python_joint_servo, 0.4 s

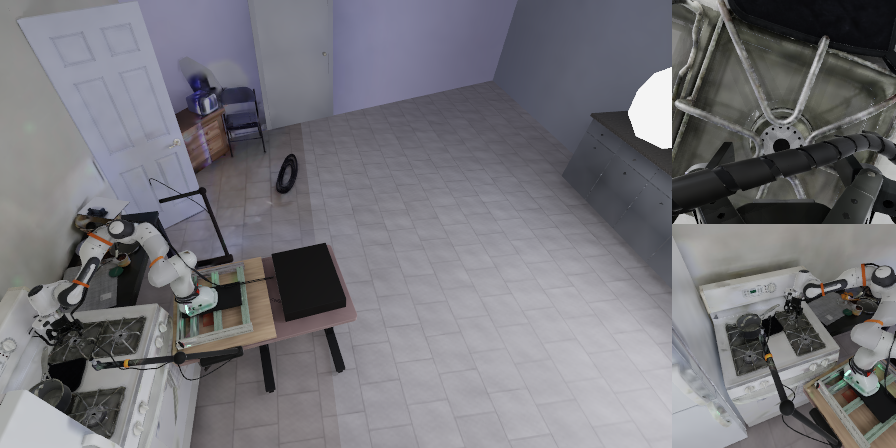R joints -59 62 76 -114 -55 121 -61, 574 132 35, -5 24 -97, 98 21 0, 89. Camera -526 1364 1767, -19 -69 -70, -96 26 0
arm.servo_j([-1.034, 1.087, 1.334, -1.992, -0.955, 2.109, -1.069])
arm.gripper.move(0.089)

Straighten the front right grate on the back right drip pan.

arm.servo_j([-1.028, 1.097, 1.320, -1.998, -0.966, 2.125, -1.064])
